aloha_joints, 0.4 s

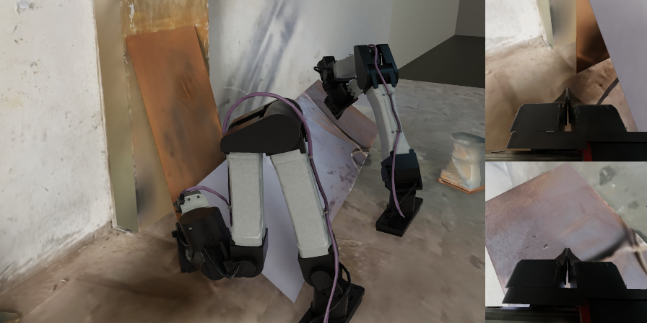R joints -45 130 107 -29 34 73, 360 -684 95, -3 -76 -65, -77 44 -47, 0. L joints 22 107 14 73 52 13, 337 231 45, 85 -50 -20, -50 -86 2, 0. Camera -260 922 631, 50 -78 -39, -84 -54 -1
[0.388, 1.859, 0.253, 1.281, 0.899, 0.233, 0.00, -0.787, 2.276, 1.873, -0.504, 0.597, 1.281, 0.00]

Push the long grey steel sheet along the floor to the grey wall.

[0.312, 1.855, 0.228, 1.315, 0.951, 0.265, 0.00, -0.767, 2.318, 1.908, -0.510, 0.501, 1.277, 0.00]
